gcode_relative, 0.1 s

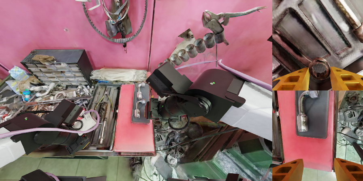R 235 -67 179, 26 24 -93, 2 -97 -24, 39. L 168 238 60, 14 -7 -99, -64 -77 -4, 26. Camera 57 1 557, 61 1 -79, 1 -100 -1

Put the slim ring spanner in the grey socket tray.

T1 G91 G1 X0.0 Y0.0 Z0.0 A0.0 B0.0 C0.0 S39.6
T2 G91 G1 X-0.2 Y0.4 Z-5.4 A0.1 B0.2 C0.2 S0.0
